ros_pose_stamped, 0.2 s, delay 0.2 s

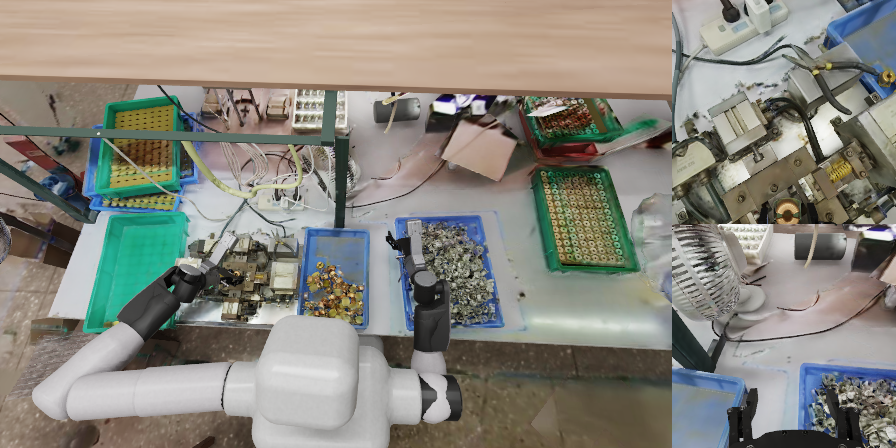R 473 -222 203, 82 13 -55, 15 -99 -1, 70. L 326 336 137, 33 -19 -92, -48 -87 0, 41. Camera 35 -30 1261, 40 3 -92, 4 -100 -1
right_pose: {position: {x: 0.4732, y: -0.2216, z: 0.2028}, orientation: {x: -0.878, y: -0.063, z: -0.472, w: 0.041}}
right_gripper: {position: 0.0704}
left_pose: {position: {x: 0.3260, y: 0.3358, z: 0.1371}, orientation: {x: 0.950, y: -0.246, z: 0.188, w: 0.049}}
left_gripper: {position: 0.0409}

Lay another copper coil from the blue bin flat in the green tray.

left_pose: {position: {x: 0.3266, y: 0.3361, z: 0.1437}, orientation: {x: 0.951, y: -0.242, z: 0.189, w: 0.048}}
left_gripper: {position: 0.0450}
